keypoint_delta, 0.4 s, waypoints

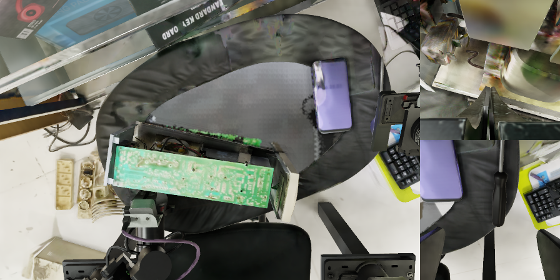R 297 646 -84, -1 94 33, 100 -1 7, 86. L -165 751 -207, -4 27 96, 100 -2 5, 0. Camera 784, -6 98 -18, 100 6 0

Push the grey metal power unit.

R500500500496500500505500500 L514480515506475505506479505
